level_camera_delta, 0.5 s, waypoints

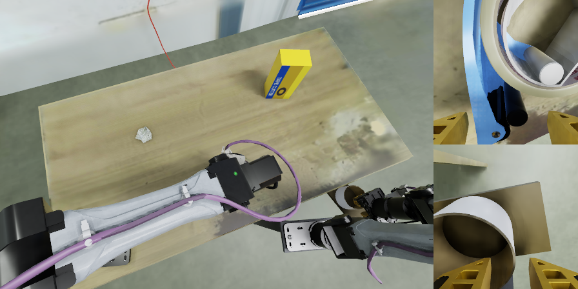R 506 674 4, 5 100 1, 40 -1 -92, 27. L 46 553 42, 7 100 2, 98 -6 -19, 59. Camera 610, 3 95 31, 100 -3 0

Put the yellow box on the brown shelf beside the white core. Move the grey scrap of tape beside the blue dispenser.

R478433518510491487501 L466470519505518497509
